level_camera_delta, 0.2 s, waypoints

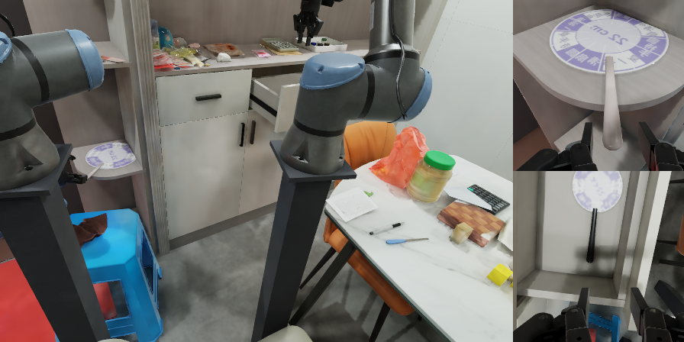R 222 267 1319, 0 100 -1, 65 -1 -76, 39. L -621 791 978, 14 57 81, 99 0 -16, 42. Camera 394, 6 57 82, 99 -11 0

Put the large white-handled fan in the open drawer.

R500500500500500500499 L501515511500501500499
